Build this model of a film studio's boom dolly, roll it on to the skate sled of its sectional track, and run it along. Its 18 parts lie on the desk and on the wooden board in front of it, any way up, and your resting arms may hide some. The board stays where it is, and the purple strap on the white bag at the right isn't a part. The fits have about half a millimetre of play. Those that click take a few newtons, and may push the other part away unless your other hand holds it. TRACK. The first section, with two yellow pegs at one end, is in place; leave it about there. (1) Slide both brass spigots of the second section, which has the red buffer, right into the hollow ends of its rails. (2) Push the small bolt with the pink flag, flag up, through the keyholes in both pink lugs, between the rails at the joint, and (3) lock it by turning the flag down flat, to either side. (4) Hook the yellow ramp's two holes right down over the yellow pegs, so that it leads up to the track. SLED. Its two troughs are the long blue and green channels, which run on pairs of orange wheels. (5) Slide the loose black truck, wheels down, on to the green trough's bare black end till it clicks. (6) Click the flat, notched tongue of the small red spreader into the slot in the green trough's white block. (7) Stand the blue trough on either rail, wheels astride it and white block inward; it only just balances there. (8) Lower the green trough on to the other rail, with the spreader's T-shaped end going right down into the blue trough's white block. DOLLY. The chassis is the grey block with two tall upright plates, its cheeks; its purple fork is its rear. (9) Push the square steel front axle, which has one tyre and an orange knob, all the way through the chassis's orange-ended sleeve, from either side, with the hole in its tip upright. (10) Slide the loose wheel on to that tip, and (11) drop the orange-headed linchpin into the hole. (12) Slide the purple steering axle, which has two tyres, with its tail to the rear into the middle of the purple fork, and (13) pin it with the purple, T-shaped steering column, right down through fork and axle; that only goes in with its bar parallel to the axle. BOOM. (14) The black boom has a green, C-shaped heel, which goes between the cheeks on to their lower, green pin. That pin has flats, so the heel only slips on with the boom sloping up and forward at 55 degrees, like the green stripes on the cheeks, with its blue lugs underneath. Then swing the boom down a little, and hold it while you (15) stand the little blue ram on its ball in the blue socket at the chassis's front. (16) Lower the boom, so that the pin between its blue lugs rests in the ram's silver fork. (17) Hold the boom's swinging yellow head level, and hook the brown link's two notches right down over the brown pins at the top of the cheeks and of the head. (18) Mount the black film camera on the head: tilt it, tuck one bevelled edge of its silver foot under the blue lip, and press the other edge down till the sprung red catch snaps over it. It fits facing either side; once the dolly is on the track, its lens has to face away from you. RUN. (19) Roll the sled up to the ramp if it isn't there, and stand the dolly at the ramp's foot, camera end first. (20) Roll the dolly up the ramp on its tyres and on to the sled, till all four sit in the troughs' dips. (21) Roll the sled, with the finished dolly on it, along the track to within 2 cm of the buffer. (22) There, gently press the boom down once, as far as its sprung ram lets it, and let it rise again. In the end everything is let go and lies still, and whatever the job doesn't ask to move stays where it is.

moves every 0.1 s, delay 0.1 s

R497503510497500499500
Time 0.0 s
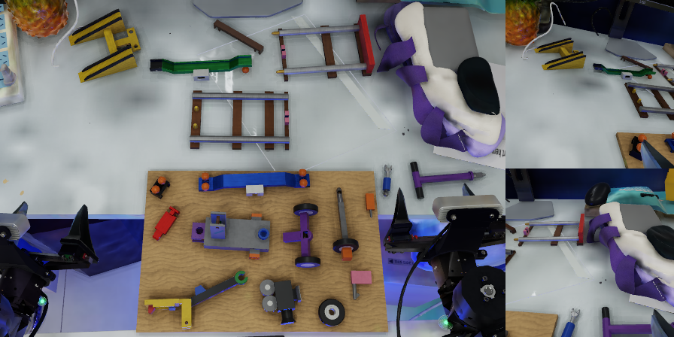C568 R565679314494518598600499507088 L431681308517520597597478488088

R494506519493500499500
R491503529492500500489
R489497535493500501489
R488498536493500501494
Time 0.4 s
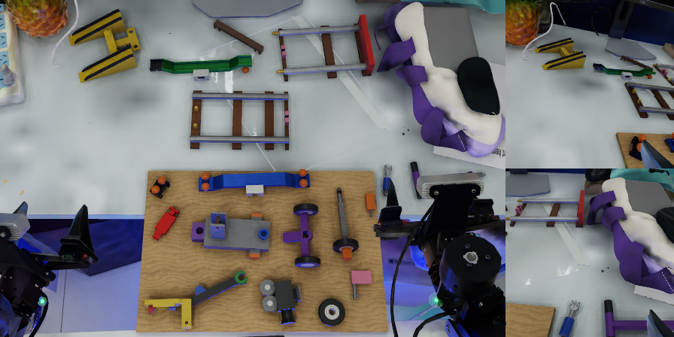C568 R562685320494532595600496507081 L431681308517520597597478488088

R488500537493500501492
R489503537491500501492
R489504535490499500495
R489506535489499500492
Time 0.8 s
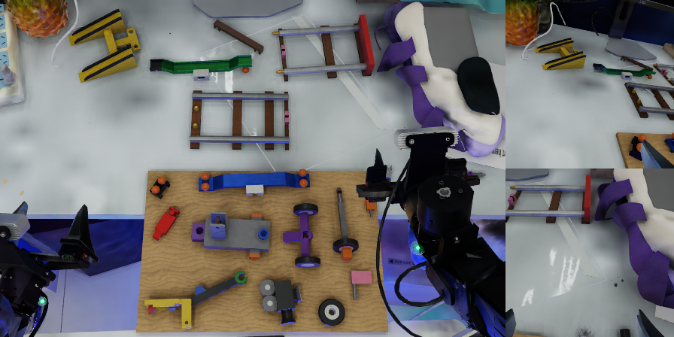C568 R557687334495545589600495508070 L431681308517520597597478488088

R489510534488500500492
R490511532488500500500
R490510532487500501492
R490511533486500501493
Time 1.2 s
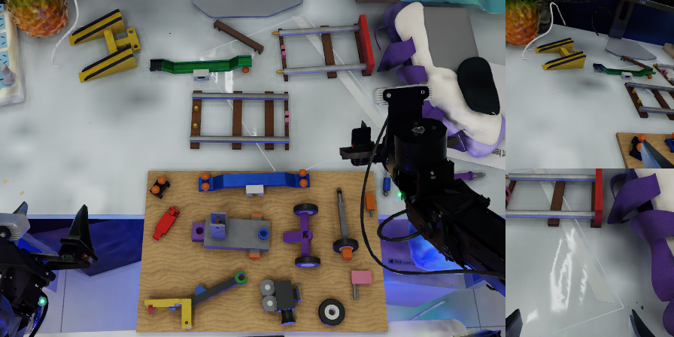C568 R552690347494558581599496510061 L431681308517520597597478488088

R490511531486501500500
R491513530486501500492
R490512530486501500492
R491512529486500501495
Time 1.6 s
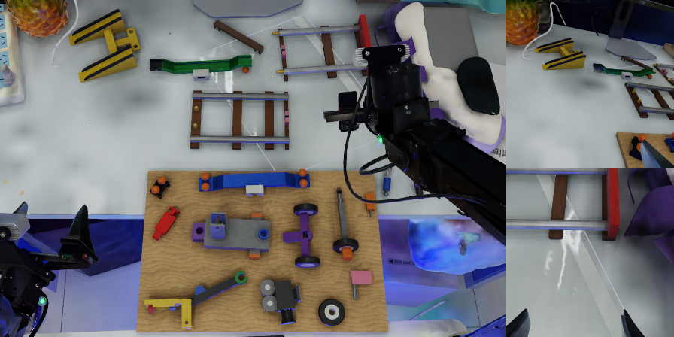C568 R547694360495571570599497511051 L431681308517520597597478488088

R491512529486500501492
R491513530485501501492
R490512529485501500495
R492512526486501500492
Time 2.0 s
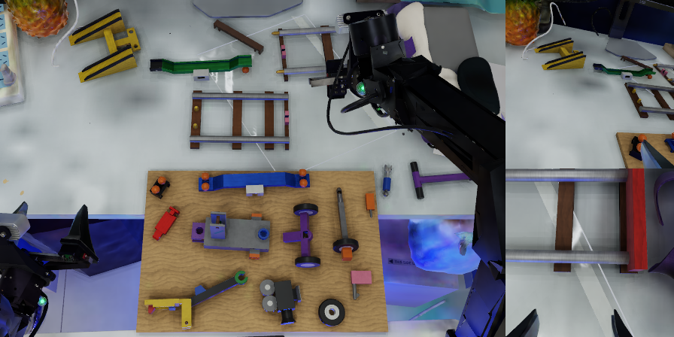C568 R543698373495582557599499511041 L431681308517520597597478488088

R494511521487501500493
R495509517488502501500
R496507513490502501500
R497505510492501500500
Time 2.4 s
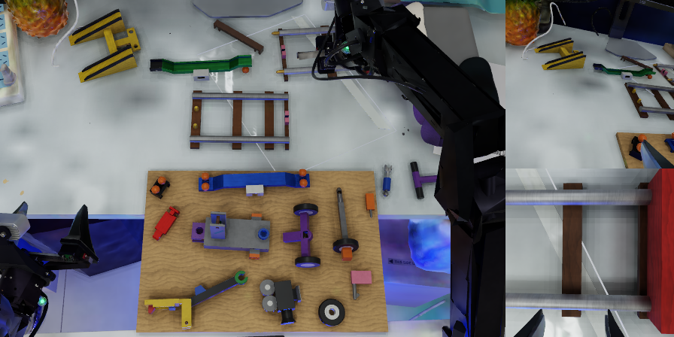C568 R539702383495589545599500510034 L431681308517520597597478488088

R498504507494501500500
R499503505495501500500
R499502505495501500500
R499502505496501500500
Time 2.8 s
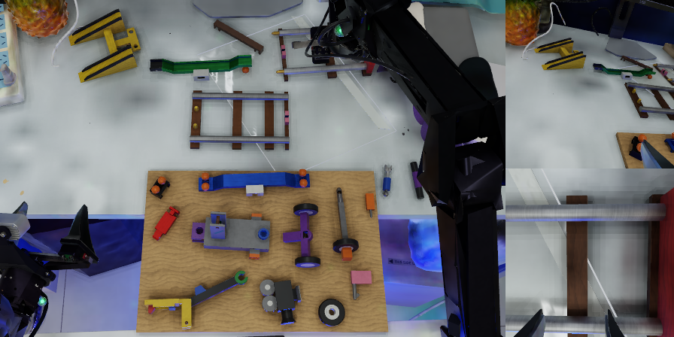C568 R537703387496592539600500510034 L431681308517520597597478488088

R499502504496501500500
R499502504496501500500
R500501503496501500500
hold
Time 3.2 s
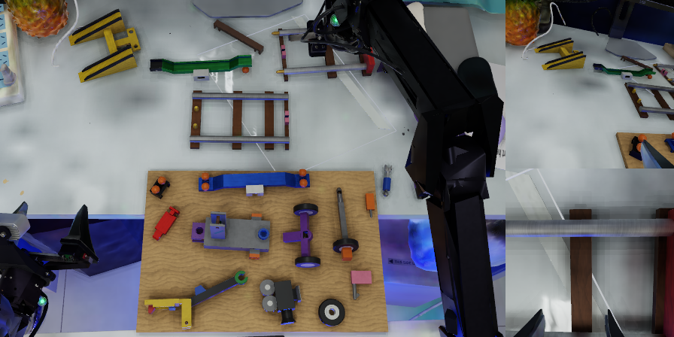C568 R536704390496593536600501509034 L431681308517520597597478488088

R502500498
R501499498
R501499498
hold
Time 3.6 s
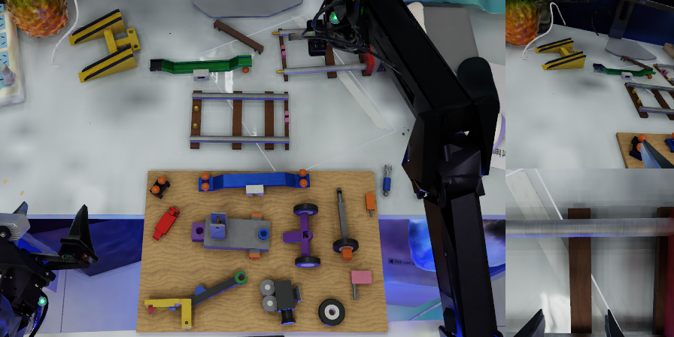C568 R537705389496594534600501509034 L431681308517520597597478488088

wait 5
R500498501
R500498501
R500503503
R500508505
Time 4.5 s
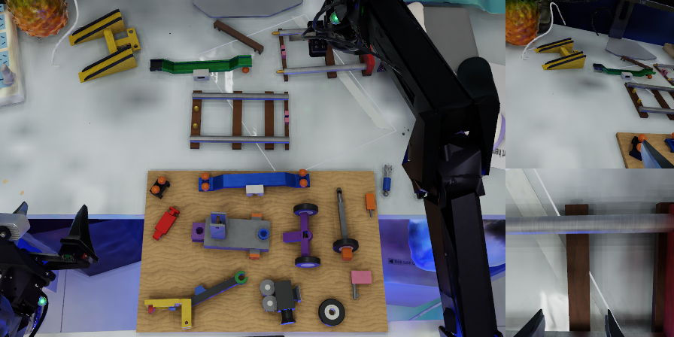C568 R537705389497594533600501509034 L431681308517520597597478488088

R499508504
R499511504
R499511504501499500500
R499513504
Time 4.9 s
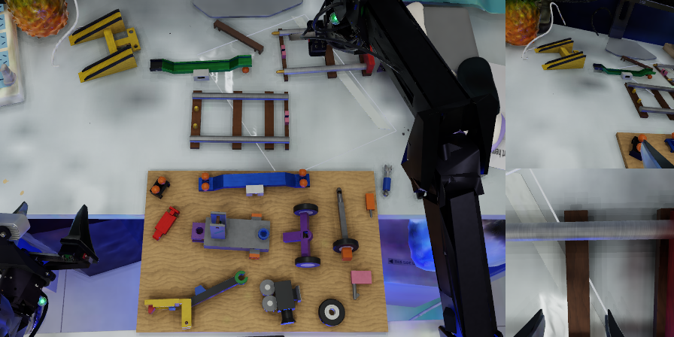C568 R537706390496594534600501508034 L431681308517520597597478488088

R499512505
R500510504
R500511504
R500510504
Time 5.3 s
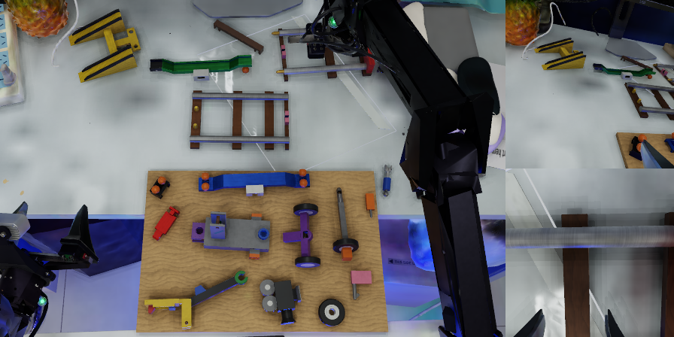C568 R537709391496594535600501508034 L431681308517520597597478488088

R500508503500500500466
R500505502500500500466
R499504502500499500480
R500504502500499500485
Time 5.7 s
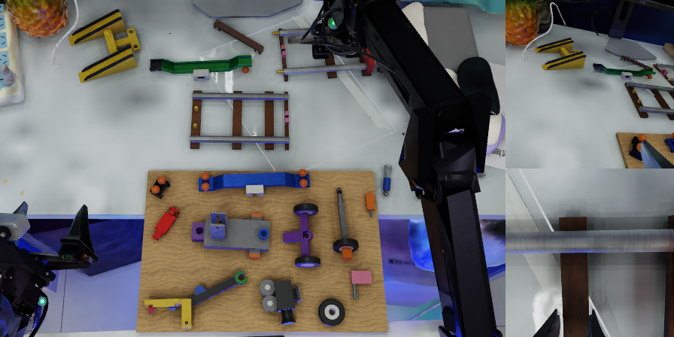C568 R537710392496594535600501508016 L431681308517520597597478488088

R500504502500500500485
R500504502500500500485
R500504501
R500504501
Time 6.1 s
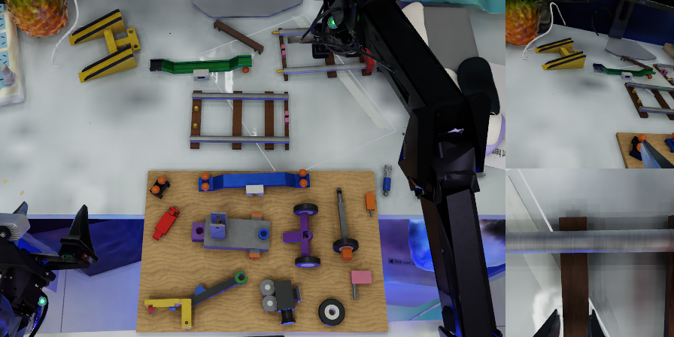C568 R537710392496594535600501508016 L431681308517520597597478488088

R500503501
R500503501
R500503501
R500503501
R500503501
R500502499
R500502498
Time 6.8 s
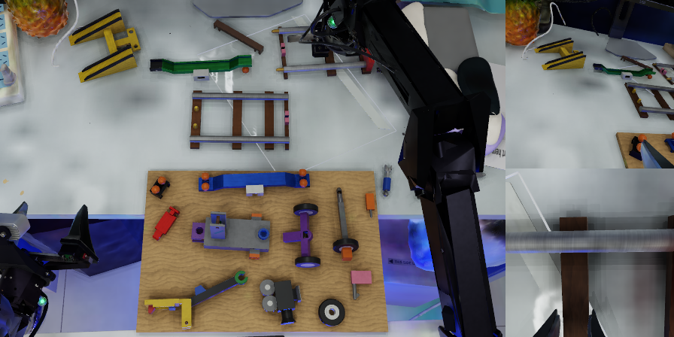C568 R536710393496593536600501508016 L431681308517520597597478488088

R500502498
R500502498
R500502498
R500502498
R500499498
R500496498
R500485495
R500474492
R499463478500502498490
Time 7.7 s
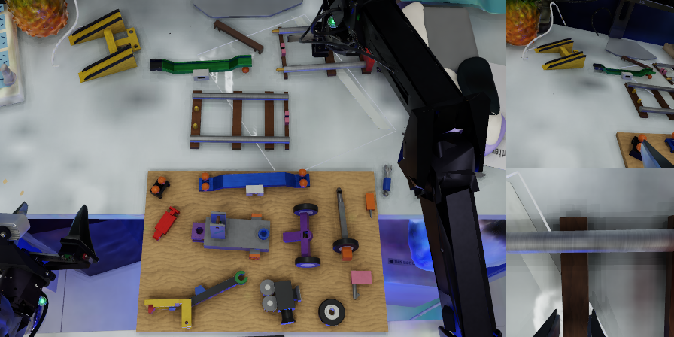C568 R537710392496594535600501508016 L431681308517520597597478488088

R497453467503503497490
R499455466507503496490
R501465469509503497490
R505476472508504496490
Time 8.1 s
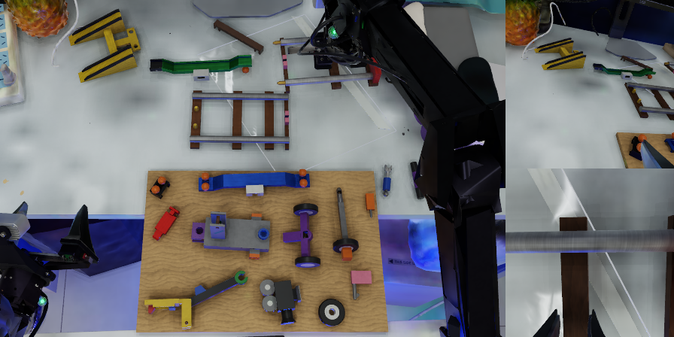C568 R537701379500594534600497507016 L431681308517520597597478488088

R509484473507504497490
R509489473507503498490
R509492474506503498490
R508498481505503500490
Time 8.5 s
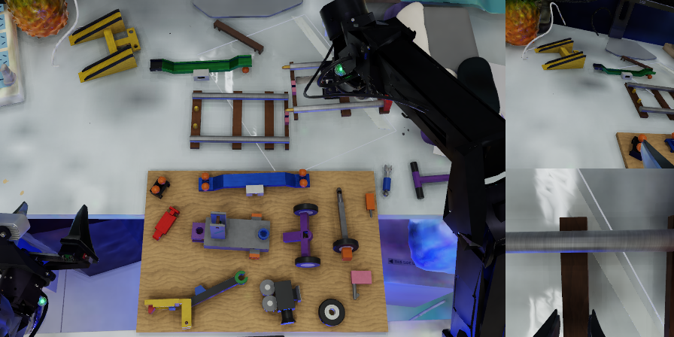C568 R541701365504593536600493505016 L431681308517520597597478488088

R506502487504503503490
R506504491502503504490
R504501494502502503490
R502497497503502503490
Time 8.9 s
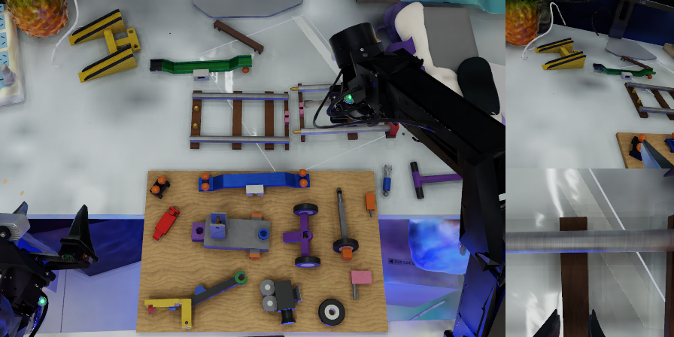C568 R544707358504593535600495502016 L431681308517520597597478488088

R501496499503501503490
R501496501502501503490
R500496502502501503490
R500496502502501502490
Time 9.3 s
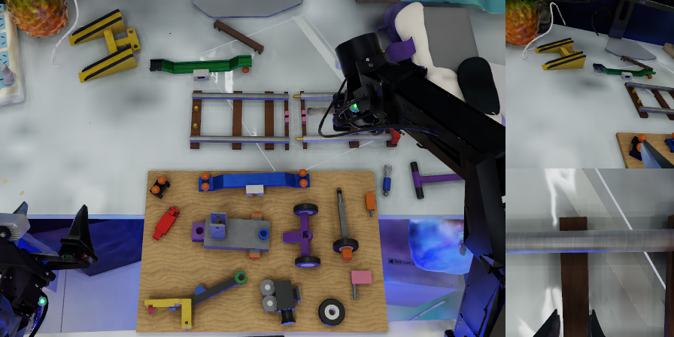C568 R545709356501594535600498501016 L431681308517520597597478488088

R500497501501501502490
R501499499
R501499499500501501490
R502497499
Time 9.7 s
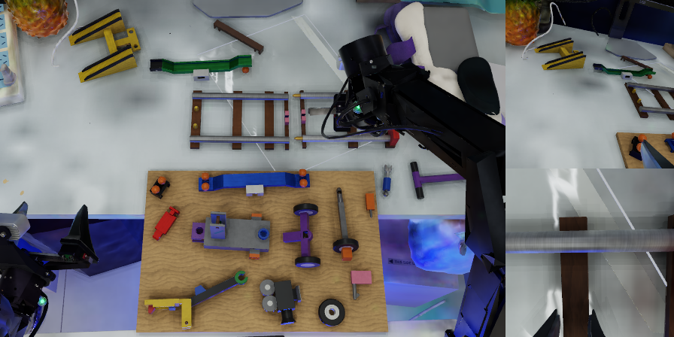C568 R545710357499594535600501501016 L431681308517520597597478488088

R501497499
R501497498
R501497499
R501497499
R501497499
R501497499
R501498498
R501498499
R500498500
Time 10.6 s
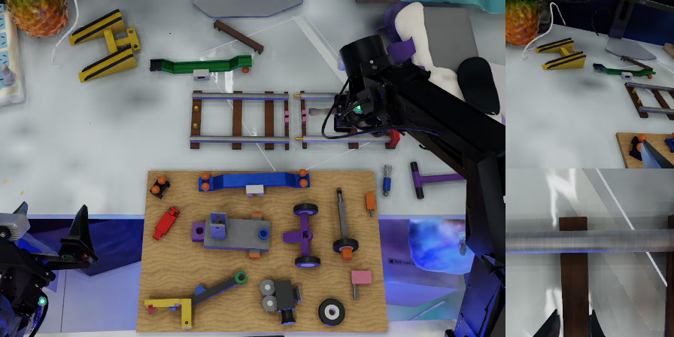C568 R545710356499594535600501500016 L431681308517520597597478488088

hold
hold
hold
hold
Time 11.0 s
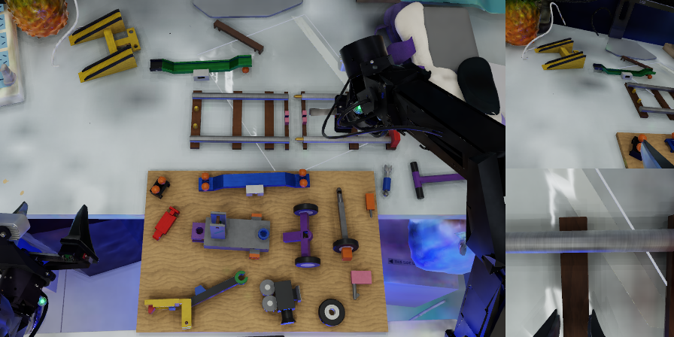C568 R545710356499594534600501500016 L431681308517520597597478488088

hold
R498499501
R496499500502500500490
R494500500
R493500501
R495500502
R498500503
